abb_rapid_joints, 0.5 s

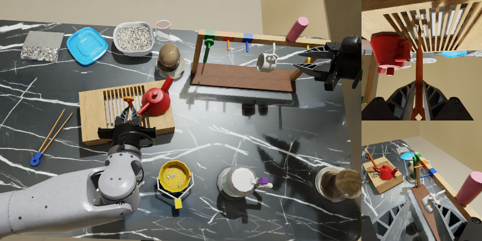R joints 13 -19 -26 -72 68 6 60, 509 -301 292, 40 71 -57, 87 -50 0, 32. L joints 58 -40 -11 -128 114 0 -77, 415 118 167, 90 3 -44, -4 100 -1, 10. Camera 164 3 854, 30 -3 -95, 3 -100 4
T_ROB_R: MoveAbsJ [12.9,-19.0,-26.3,-71.9,68.5,6.2,59.7], vmax, fine, tool0;
T_ROB_R: g_MoveTo 31.6;
T_ROB_L: MoveAbsJ [57.8,-40.2,-11.1,-127.7,114.1,0.0,-77.1], vmax, fine, tool0;
T_ROB_L: g_MoveTo 10.1;

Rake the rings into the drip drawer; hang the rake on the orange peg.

T_ROB_R: g_MoveTo 32.1;
T_ROB_L: MoveAbsJ [56.6,-24.4,-12.9,-129.3,112.5,-1.3,-48.7], vmax, fine, tool0;
T_ROB_L: g_MoveTo 0.0;
